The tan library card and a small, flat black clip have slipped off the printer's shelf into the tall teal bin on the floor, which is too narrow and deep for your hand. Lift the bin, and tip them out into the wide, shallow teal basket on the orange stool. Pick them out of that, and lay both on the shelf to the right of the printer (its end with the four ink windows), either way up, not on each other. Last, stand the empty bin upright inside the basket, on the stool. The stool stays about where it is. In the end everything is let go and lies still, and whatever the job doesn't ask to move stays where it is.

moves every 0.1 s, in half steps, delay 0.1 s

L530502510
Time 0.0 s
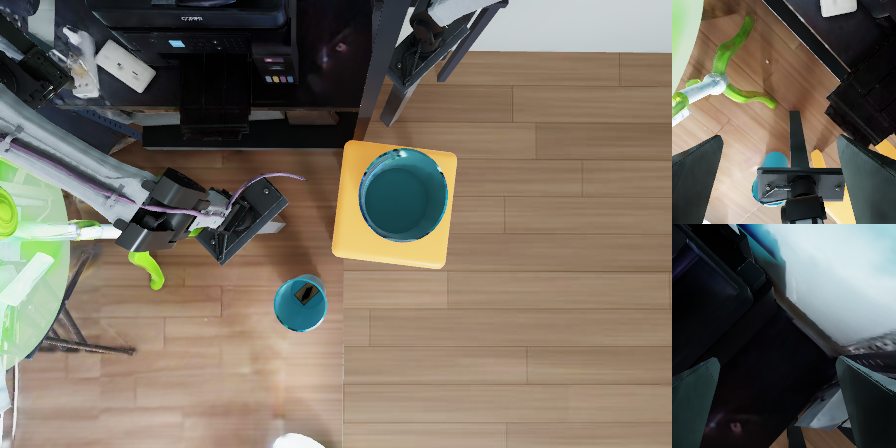C588 R500639406440556557569501572087 L385635299467586538571496570087

L561504521499498499500
L603510524501488496500
L627510520506476497500
L626518504510458493500
L612528493513442490500
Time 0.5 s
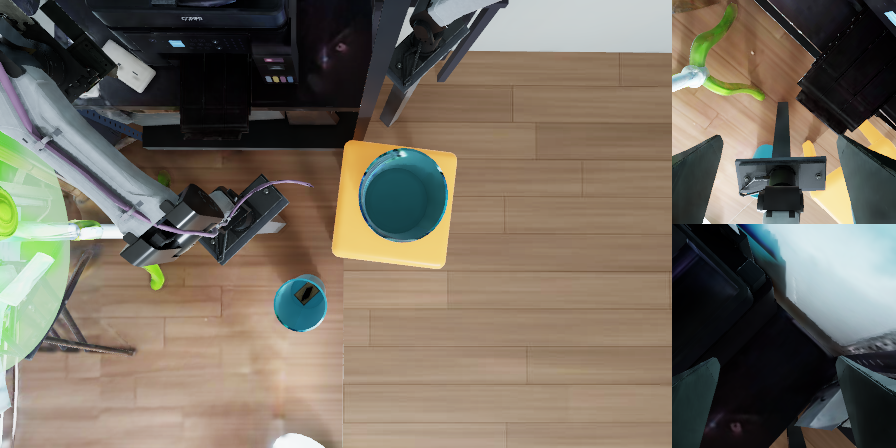C588 R500639406440556557569501572087 L405638305471587539572493569087

L582538480513428484494
L562542475514422483494
L538542470516418484493
L528540469516420484500
L516536468514420486494
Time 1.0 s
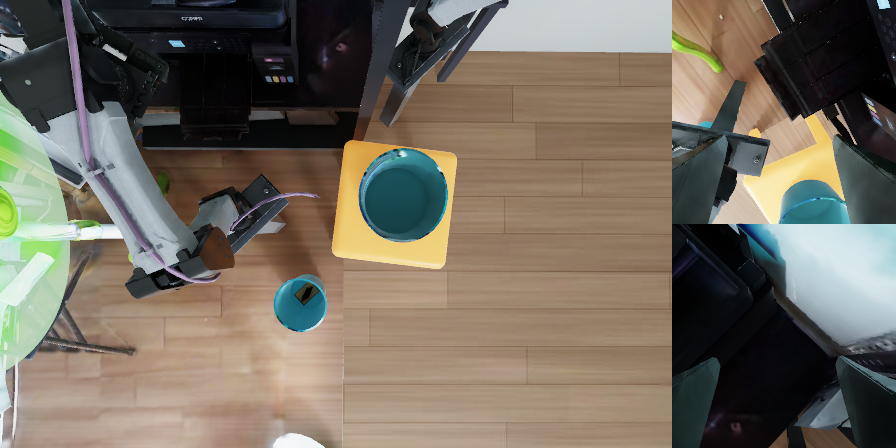C588 R500639406440556557569501572087 L420648301467589532539482590079

L510536465514422486500
L501534465513424487494
L499534465513426487495
L493532465511426489493
L487532462510426490500
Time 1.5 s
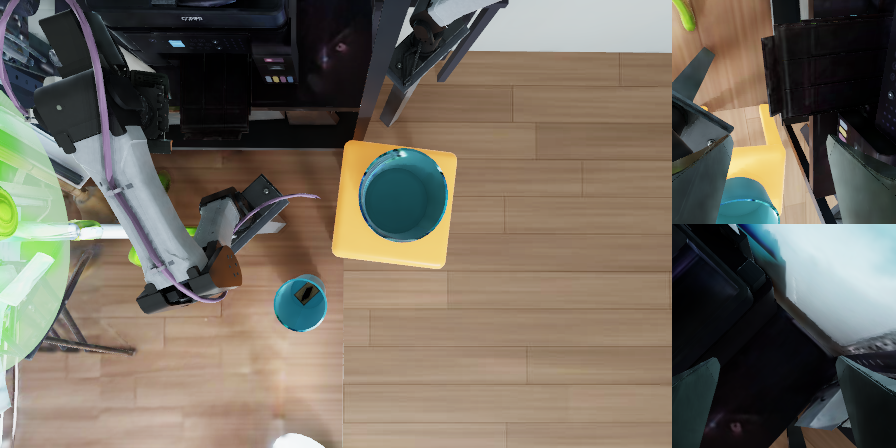C588 R500639406440556557569501572087 L424655295464591523495474596069

L483530460510426490494
L479528459510426490500
L477526458509428492494
L476524459509430492500
L473520456506430492494
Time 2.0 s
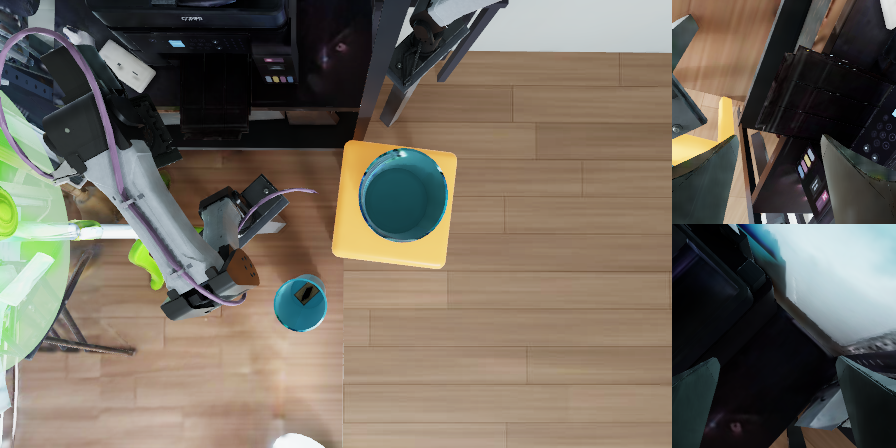C588 R500639406440556557569501572087 L421660288462592511451470582061

L472518452506430492500
L470512448507432493500
L469508443507434493500
L468502433507436496500
L469498426507438496500
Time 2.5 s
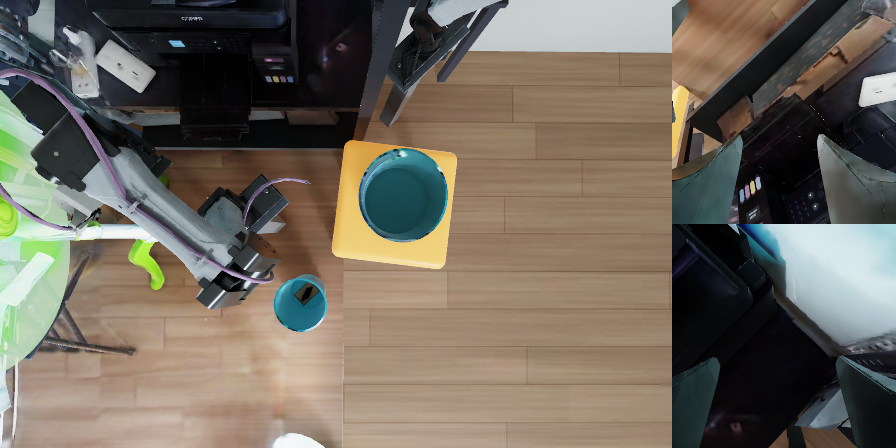C588 R500639406440556557569501572087 L413662278463593497418469549057

L475490412504442499500
L479482405503446500500
L493480397501450501500
L503482393497452503500
L519502391494454497500
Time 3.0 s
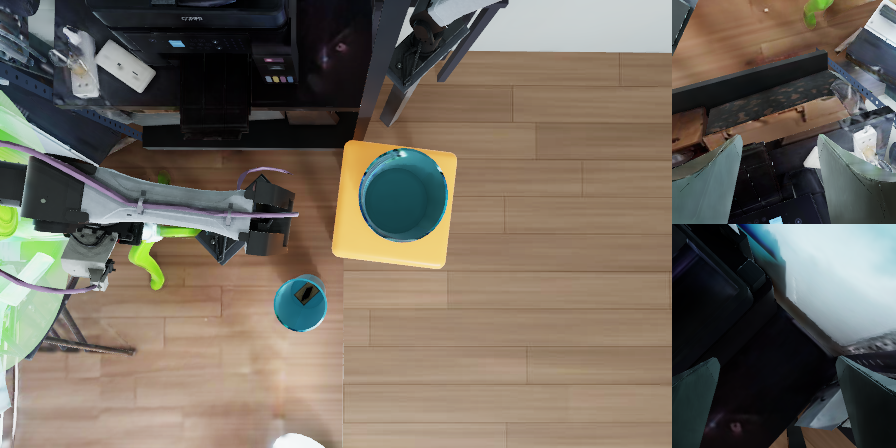C588 R500639406440556557569501572087 L409660257470593481405470503057

L527518391493456493500
L533542388494458486500
L540564390494460477500
L547578394497462472500
L551586393499462467500
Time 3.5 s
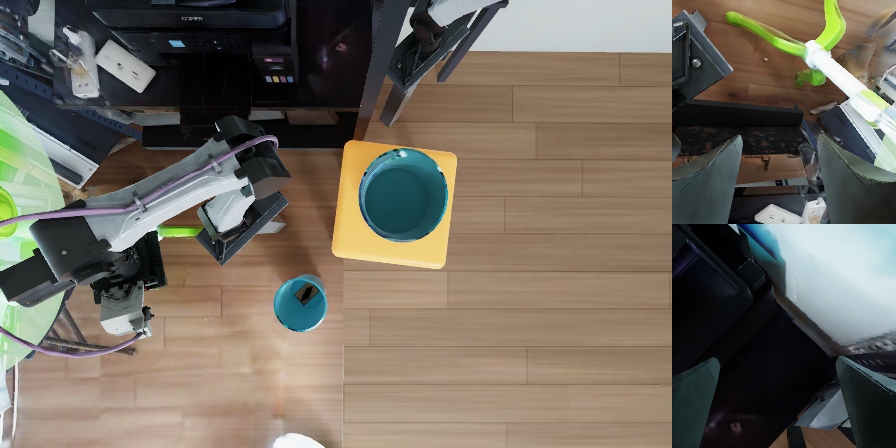C588 R500639406440556557569501572087 L414668233486594468409475467057

L561592391500464463500
L567592394499464462500
L575592400499464462500
L579592404500464463500
L586594411500464463500
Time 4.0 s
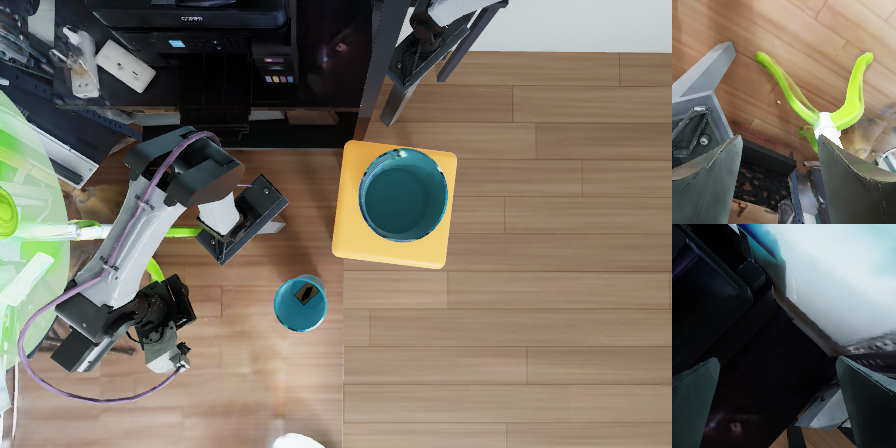C588 R500639406440556557569501572087 L423687210515594469419494442057

L591596415501464462500
L595596422501466462500
L598596425500466463500
L601596434499466465500
L602598438499466465500
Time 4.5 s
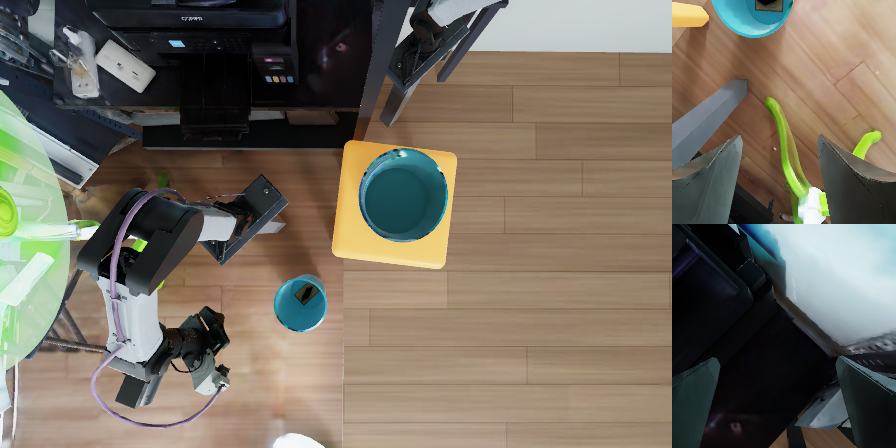C588 R500639406440556557569501572087 L438708191539589476436507423057

L602598444497466466500
L601596442493466467500
L598590434489468469500
L598590434486468469500
L596596441486470469500
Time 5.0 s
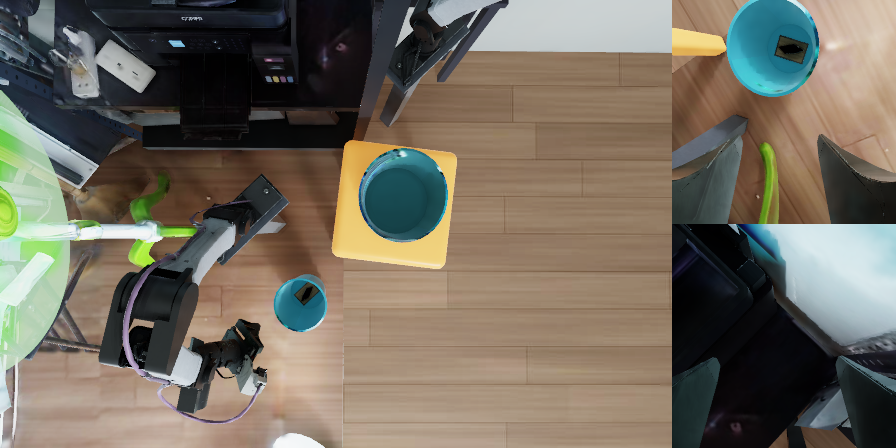C588 R500639406440556557569501572087 L455731180557581485456515412057

L595600448486470469500
L591604458486470469500
L588608461483472469500
L579610469482474470500
L572610476483476472500
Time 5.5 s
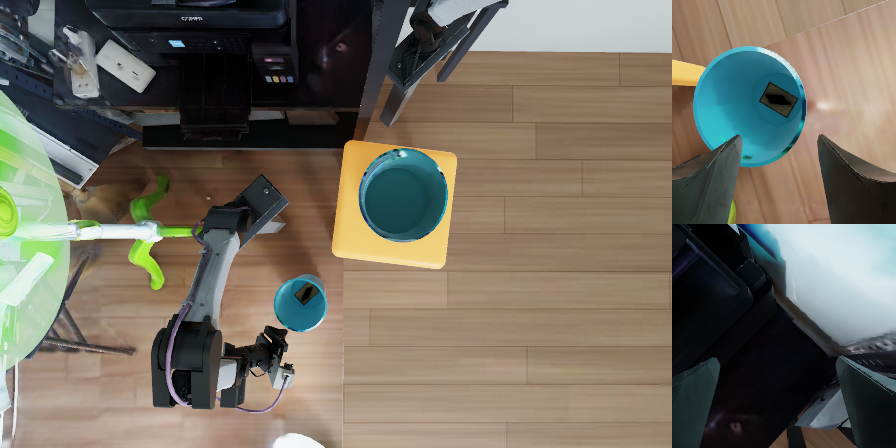C588 R500639406440556557569501572087 L470757170571570489474511404057

L555598487486480475500
L542588492486484477500
L528566497487488482500
L521550499489492486500
L517524500492494489500
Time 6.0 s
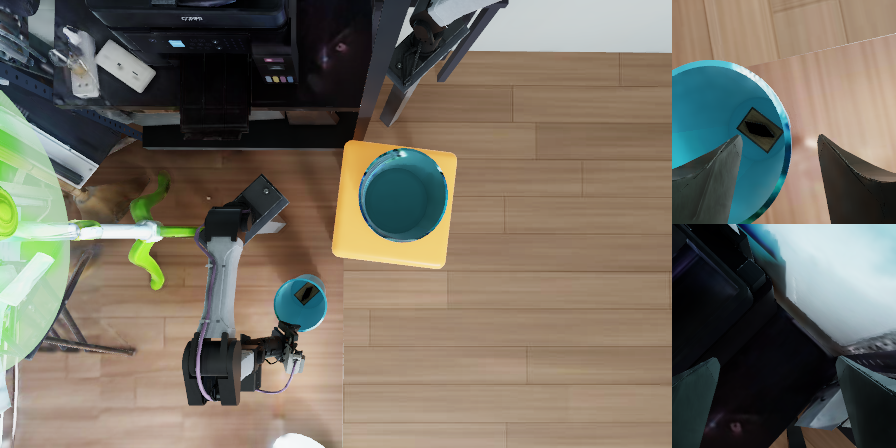C588 R500639406440556557569501572087 L475777169577562490482506402057

L516508499496494490500
L514498497497494492500
L514496497497496492500
L513498504499496493500
L513500510501496493500
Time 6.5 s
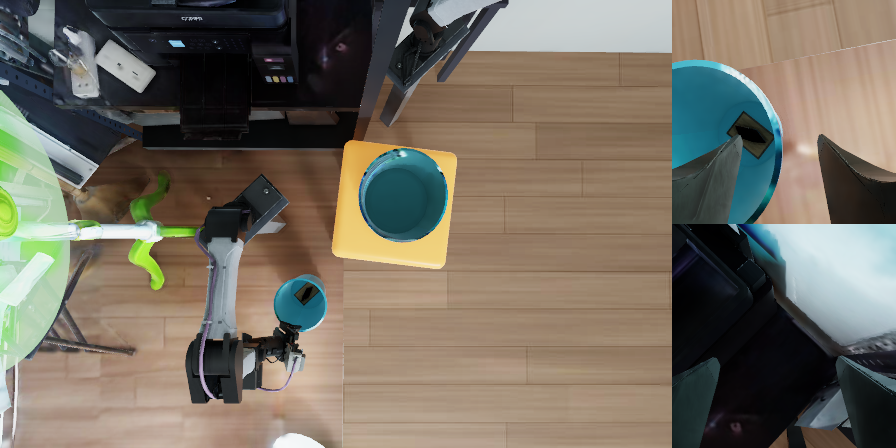C588 R500639406440556557569501572087 L475778168578561489483503402057

L511500511501496493500
L513500510501496493500
L511500509501496493500
L511500509500496494500
L511500509499496493500
L513500510501496493500
L511500511501496493500
L511500511501496493500
L511500509501496493500
L511500509501496493500
L511500509500496494500
L511500509500498494500
L511500511501498493500
L510500513503498494500
L511500514503496494500
L510500513501498493500
L511500511501498493500
L511500514503496494500
L511500514503496494500
L513536516501498493500
L513570516501498493500
L513594521503496494500
L513596524506498494500
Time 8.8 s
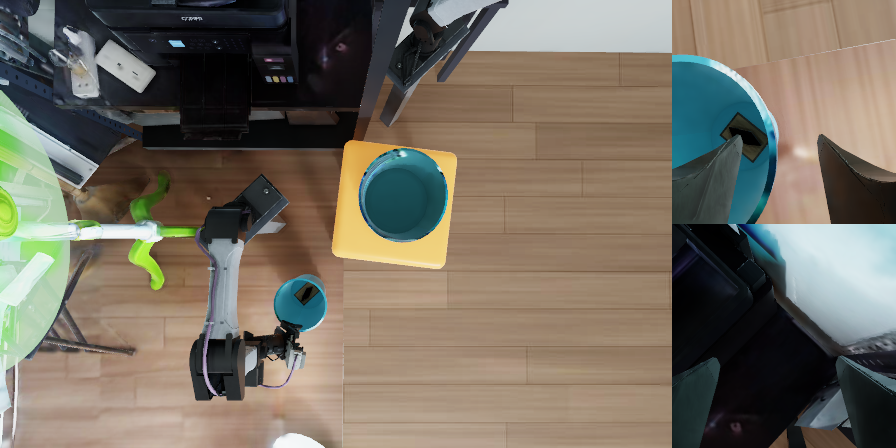C588 R500639406440556557569501572087 L475788169579561489484504401057

L513568510500498494487
L511544500497498494487
L513520499497498494460
L511506497497496494460
L511504506500496494468
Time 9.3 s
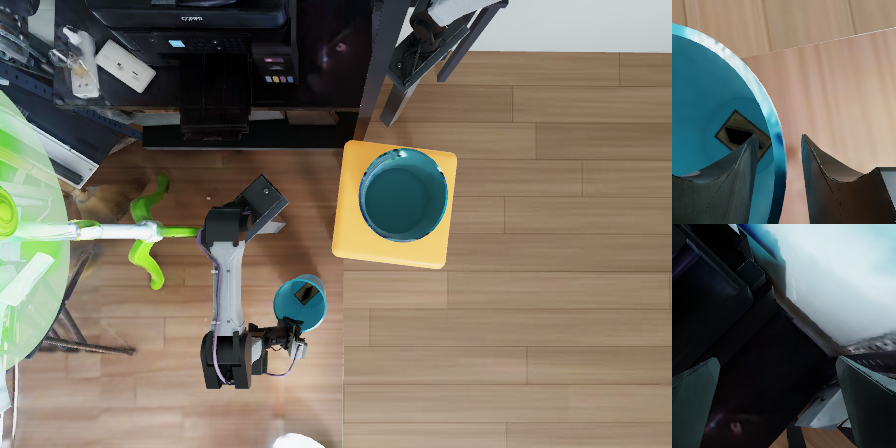C588 R500639406440556557569501572087 L476797169579560489483503401013

L510506510501496496488
L510506510501496496488
L511506511501496496488
L497478508501500496490
L486450506503504497490
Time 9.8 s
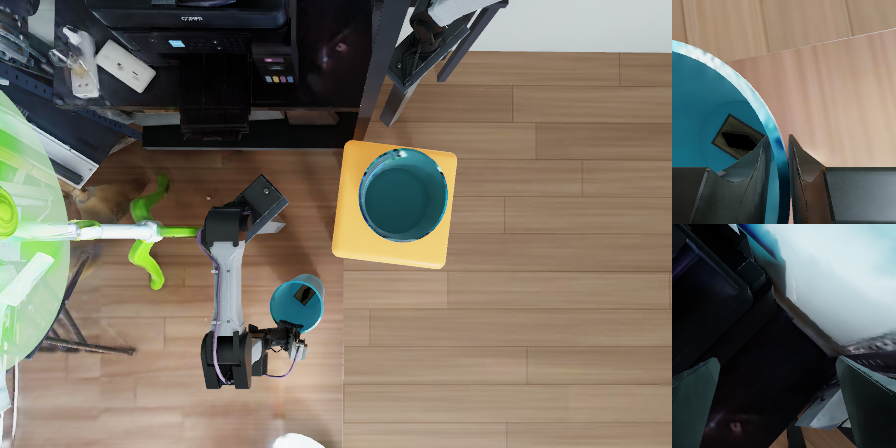C588 R500639406440556557569501572087 L476797169579560489483504401013

L465402501501510499490
L448360482497514500490
L434326459492520500490
L434310448487520499490
L436312462486520497490
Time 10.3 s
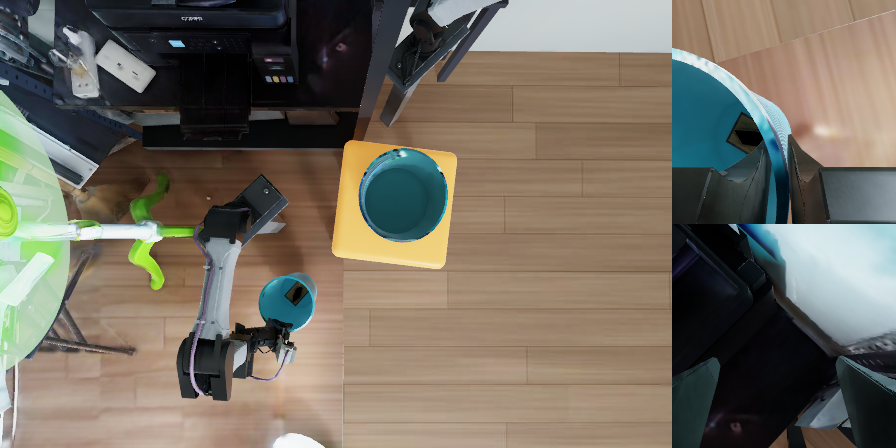C588 R500639406440556557569501572087 L466775171576563483473507404011

L438320483487522499490
L441326500490524499490
L441326506492524500490
L441324508489526500490
L439326510484528501490
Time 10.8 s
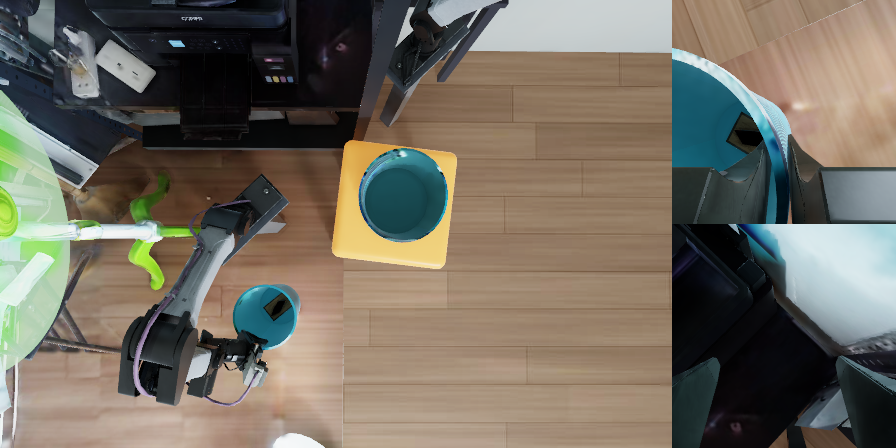C588 R500639406440556557569501572087 L452742171570564468458500409011

L442328518483530503490
L443330525484532501490
L445334535482534501490
L443336539480534503490
L446340548479536504490
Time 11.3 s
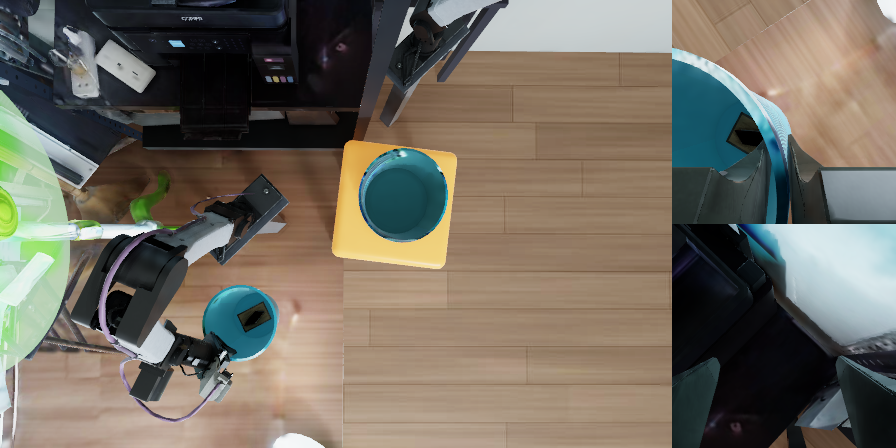C588 R500639406440556557569501572087 L439708177557563447440488421011

L450342552477536503490
L450346561476540504490
L452350568476540504490
L453356575476542507490
L452358579475544508490
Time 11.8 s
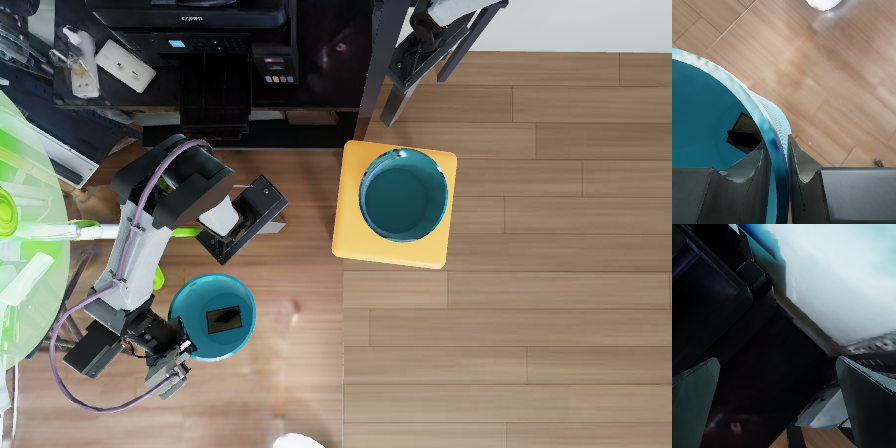C588 R500639406440556557569501572087 L428679191535557426421476444011

L446354579472548511490
L442350581472550514490
L446364582476548513490
L449378582480548511490
L450398581484546513490
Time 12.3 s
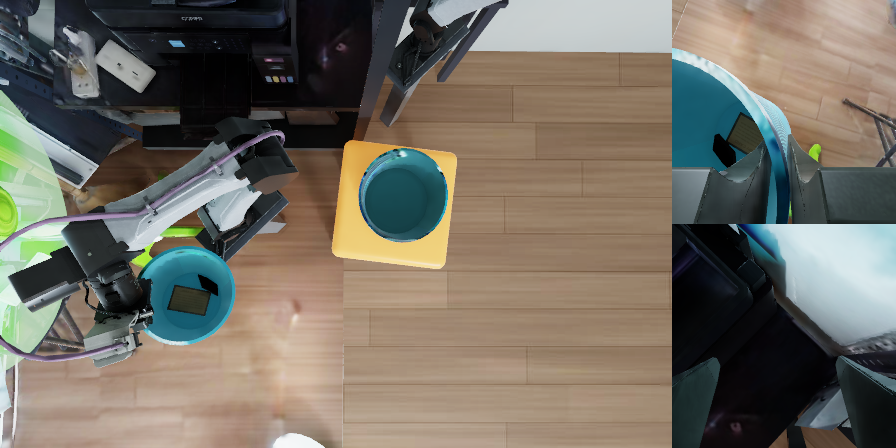C588 R500639406440556557569501572087 L416657211497552415406469484011

L450408581487544513490
L453420581490544513490
L453428581493542516490
L456440581496542516490
L460450582499542513490
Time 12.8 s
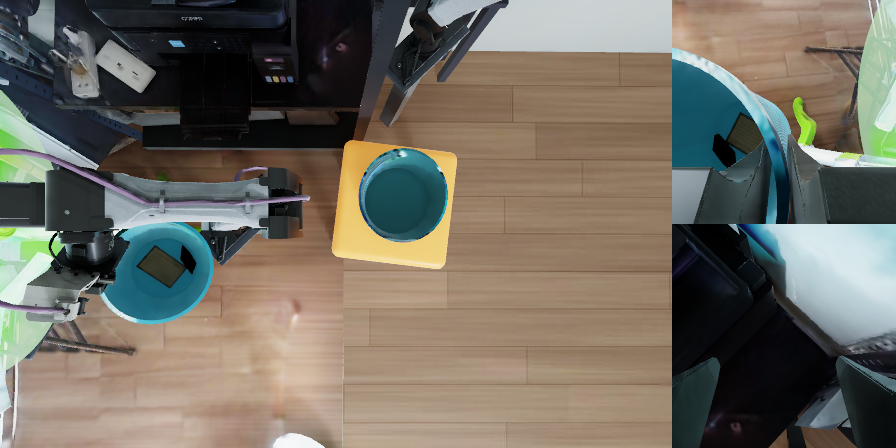C588 R500639406440556557569501572087 L406646231462553424408469524011

L466458585501542513490
L470464586504542513490
L474470590507544513490
L480474593511544511490
L489476596514546509490
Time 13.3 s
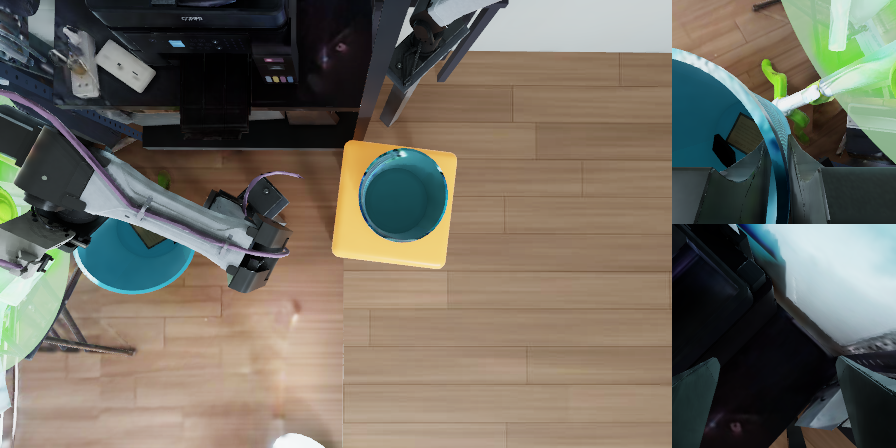C588 R500639406440556557569501572087 L399643250437556446423467555011

L497478599516548504490
L508476596514550503490
L514476593513550499490
L522472588510552499490
L527470583506554497490
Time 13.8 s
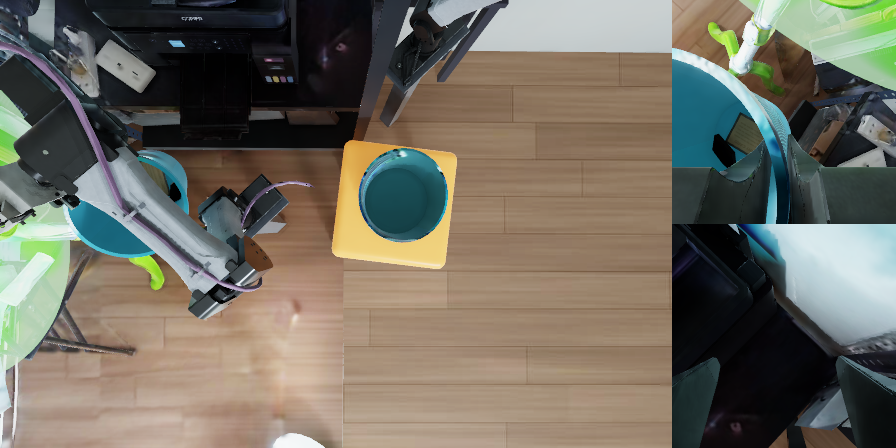C588 R500639406440556557569501572087 L400641271423561478448462576011

L532468578501556499490
L535464575499556499490
L539464571497556500490
L544462567497558503490
L549464558496558504490
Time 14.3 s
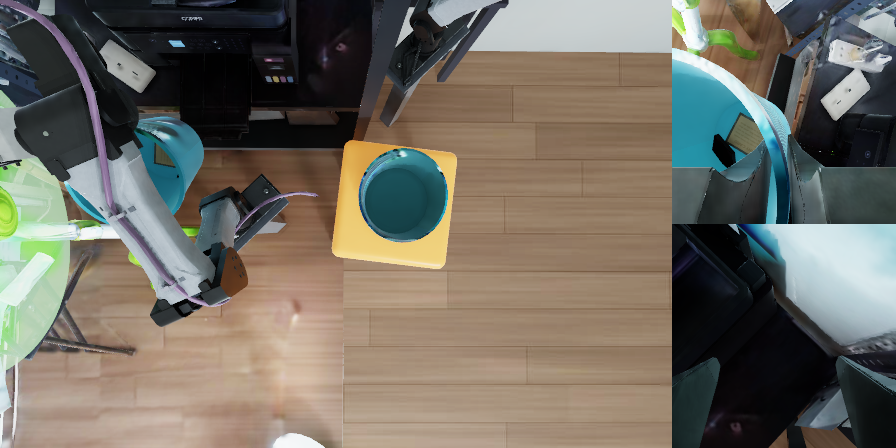C588 R500639406440556557569501572087 L406636287423563510482463591011

L552462552496558504490
L556464548497558506490
L559466545496558507490
L566470541496558507490
L568470537497558506490
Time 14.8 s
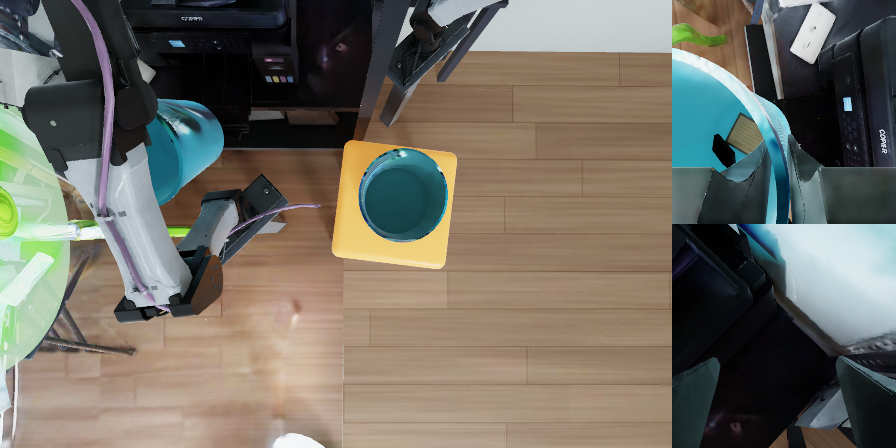C588 R500639406440556557569501572087 L418632299433563539522467592011

L572476530497556506490
L573478526497556506490
L579482520497558506490
L581482513499558504490
L583484507499558504490
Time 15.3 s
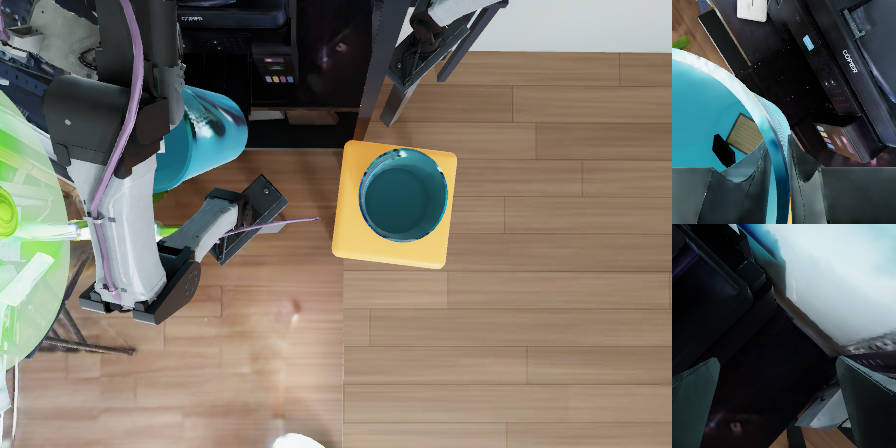C588 R500639406440556557569501572087 L434630306453564560558471576011

L583486502500556503490
L585488494500556503490
L585488489501556501490
L586488482501556501490
L586490476503556500490
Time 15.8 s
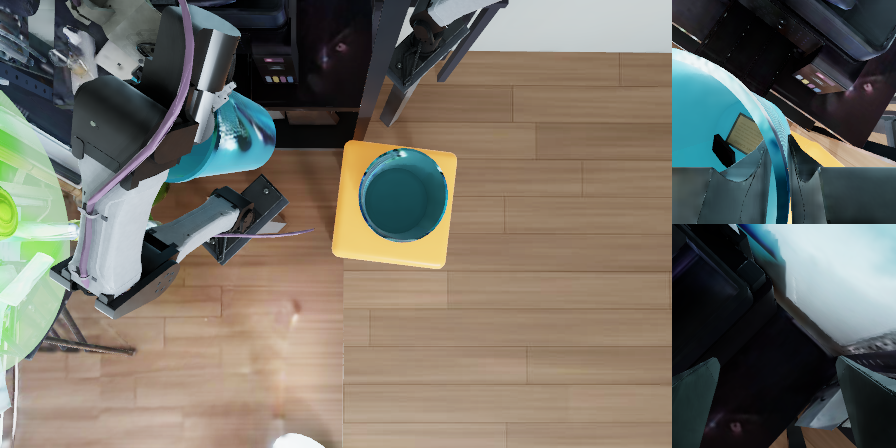C588 R500639406440556557569501572087 L452630306480566572585474547011

L586494470504556499490
L585498466504556499490
L586506462503556497490
L585512455501556499490
L588516449501556499490
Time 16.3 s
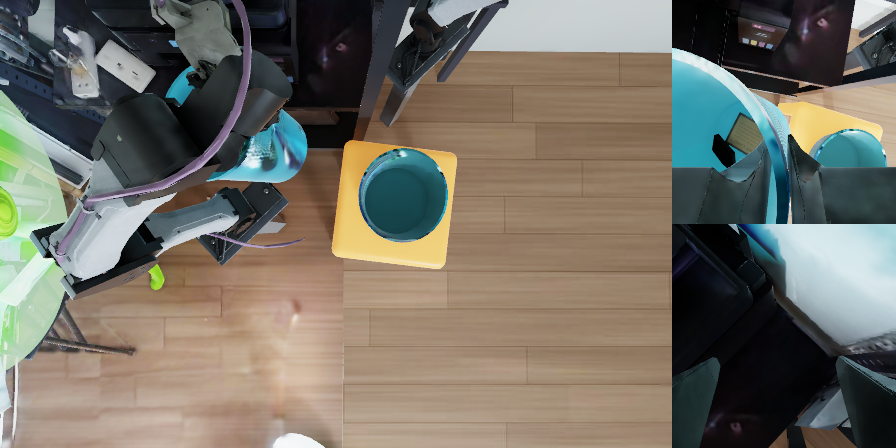C588 R500639406440556557569501572087 L472632301512567574596473508011

L591518444500556497490
L588518444500552497490
L584516442499548496490
L574516449497542497490
L565516455499534499490
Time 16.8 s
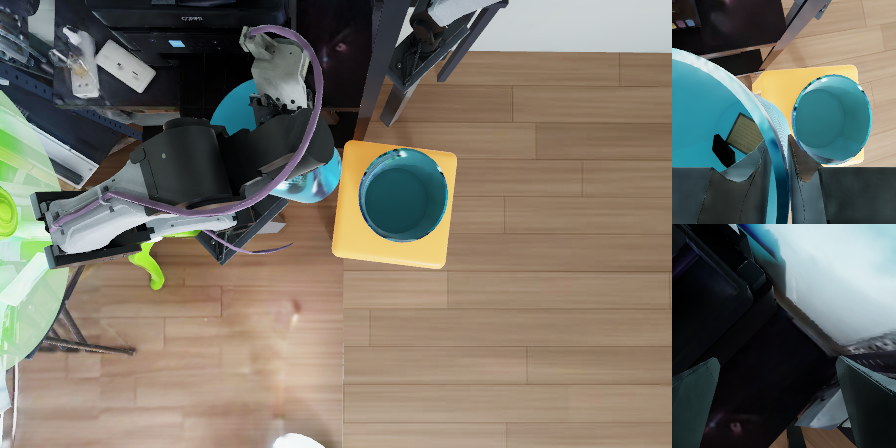C588 R500639406440556557569501572087 L492635290540566563592470474011

L538512473500522500490
L516506487500512500490
hold
hold
hold
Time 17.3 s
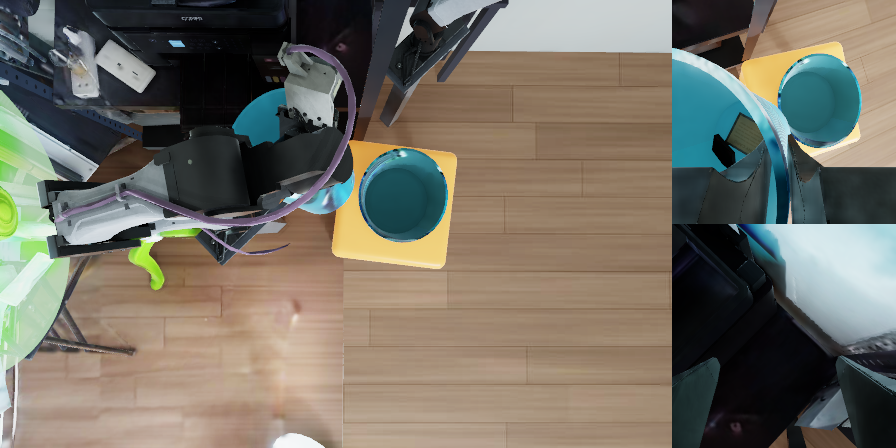C588 R500639406440556557569501572087 L497637287545568558589470465011

L500496500
L500496500
L497496500
L497496500
L499496501
L499496501
L497496500
L497496500
L497496500
L497496500
L497496500
L497496500
L497496500
L497496500
L497496500
hold
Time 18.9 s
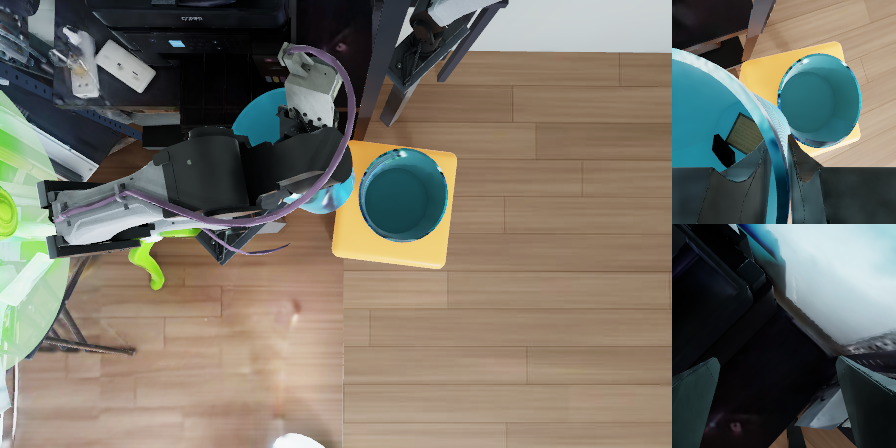C588 R500639406440556557569501572087 L497637287546567558589470465011

hold
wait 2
L527504487499508499490
L551510472496516496490
L584520451490528493490
L601532434484536493490
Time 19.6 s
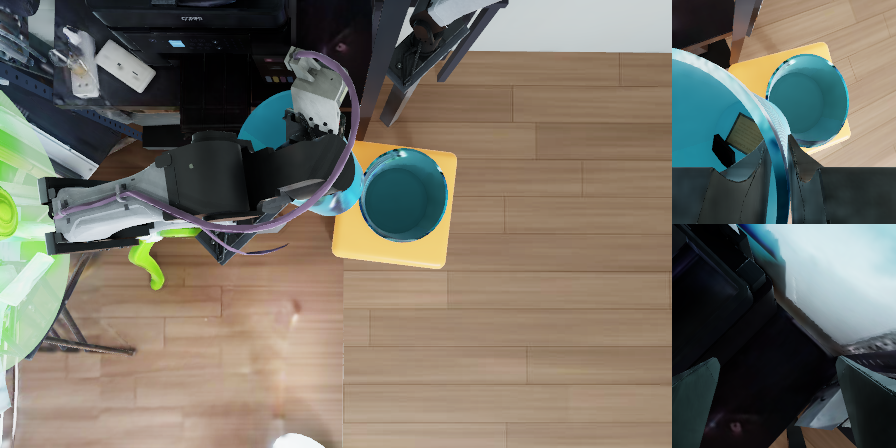C588 R500639406440556557569501572087 L504636284554564555584465459011

L609538417477540491490
L609540408473540490490
L606542403465540487490
L603546400460538486490
L601552397455538486490
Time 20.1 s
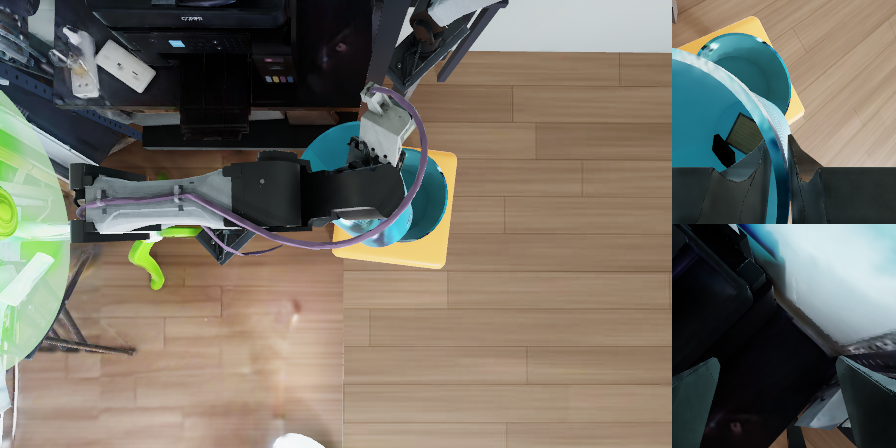C588 R500639406440556557569501572087 L528643270573561531567449446011

L598558394452536486490
L594566396446536489490
L588572396442536490490
L578576400438536491490
L568576404435536491490
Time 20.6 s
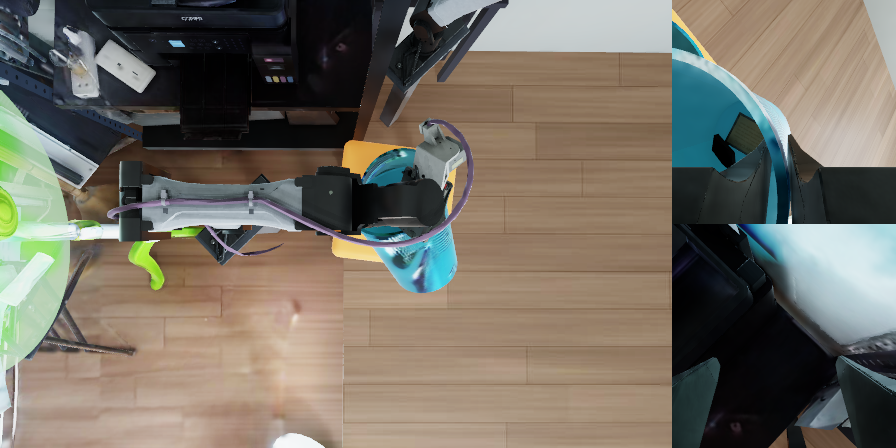C588 R500639406440556557569501572087 L550656255585553501546426451011

L552574417434534496490
L541572431431534498490
L524568459429530503490
L510562476428530504490
L493550496426528508490
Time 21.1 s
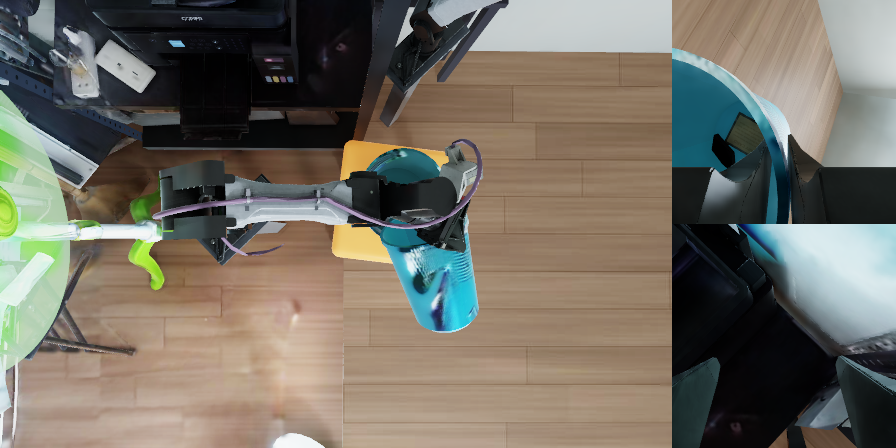C588 R500639406440556557569501572087 L563672246587540471532409473011

L483538508428528510490
L476524516432526511490
L475514514436526513490
L473508510443524514490
L473506507449524514490
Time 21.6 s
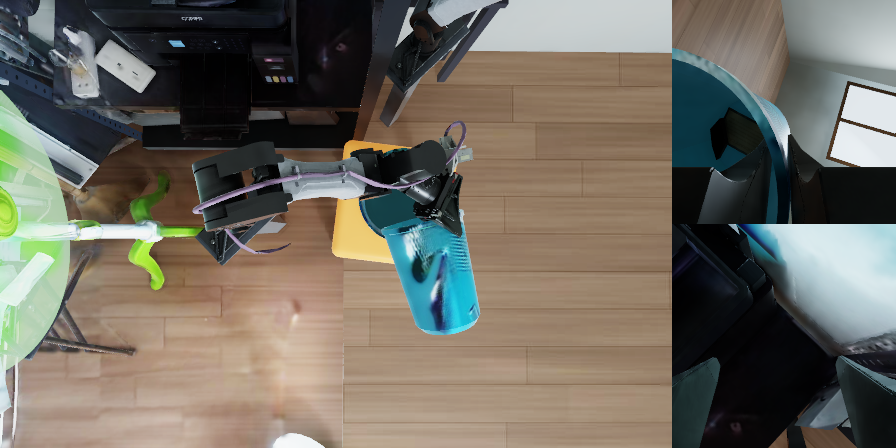C588 R500639406440556557569501572087 L563679253584527454531405500011

L476506504456520513490
L479506504460518514490
L479508504465518513490
L483506506467516513490
L483504506472514511490
